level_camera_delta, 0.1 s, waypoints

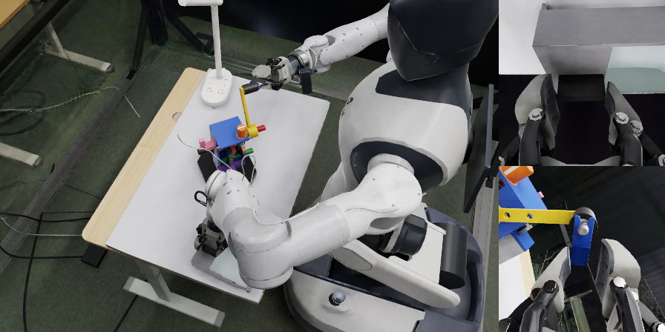R 27 916 874, -76 -16 -63, -17 -89 42, 26. L -111 1177 472, -24 94 -26, 89 10 -44, 48. Camera 1244, 0 84 54, 100 0 0

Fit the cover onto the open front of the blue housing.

R501501500499500500501 L500492499500499500456
